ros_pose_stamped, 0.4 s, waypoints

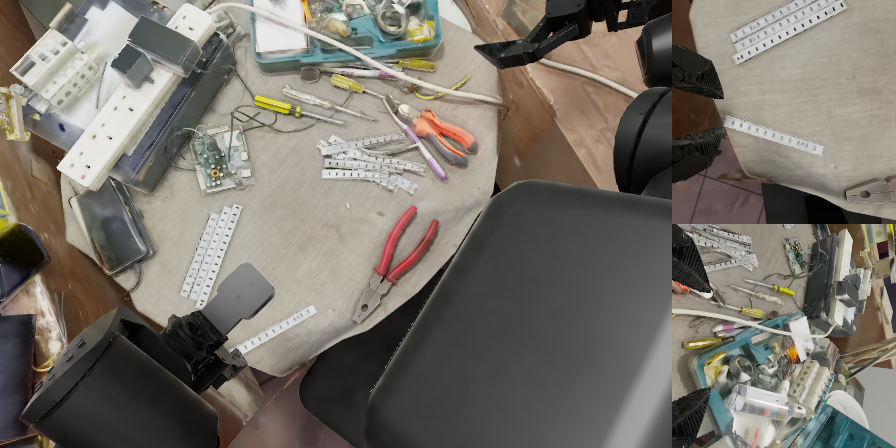R 265 -444 157, 74 30 -60, 37 -93 0, 95. L 283 155 83, 1 -4 -100, -99 15 -2, 32. Camera 172 29 779, 12 -16 -98, -81 -59 0
right_pose: {position: {x: 0.2654, y: -0.4441, z: 0.1569}, orientation: {x: -0.878, y: -0.170, z: -0.440, w: 0.083}}
right_gripper: {position: 0.0946}
left_pose: {position: {x: 0.2835, y: 0.1552, z: 0.0826}, orientation: {x: 0.651, y: -0.759, z: 0.020, w: 0.011}}
left_gripper: {position: 0.0322}

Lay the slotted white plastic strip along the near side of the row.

left_pose: {position: {x: 0.2643, y: 0.1499, z: 0.0636}, orientation: {x: 0.539, y: -0.842, z: -0.002, w: 0.000}}
left_gripper: {position: 0.0318}
